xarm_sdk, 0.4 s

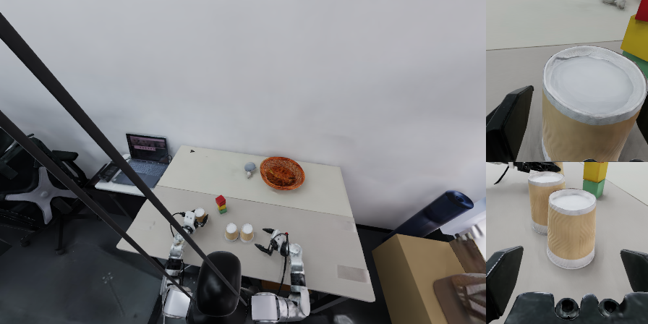R 290 -144 70, 45 85 -27, 89 -47 -1, 81. L 408 173 53, 92 -29 -27, -30 -95 1, 73. Camera -91 -56 980, 70 2 -72, 5 -100 2
right.set_servo_cartesian([289.9, -144.1, 70.1, -177.3, -74.6, 59.7])
right.set_gripper_position(842)
left.set_servo_cartesian([408.3, 173.3, 52.9, 178.1, -74.5, -15.7])
left.set_gripper_position(754)

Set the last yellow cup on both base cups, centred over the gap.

right.set_servo_cartesian([290.0, -145.2, 72.2, -178.2, -74.7, 60.3])
right.set_gripper_position(850)
left.set_servo_cartesian([408.4, 173.3, 52.8, 177.7, -74.4, -15.4])
left.set_gripper_position(742)
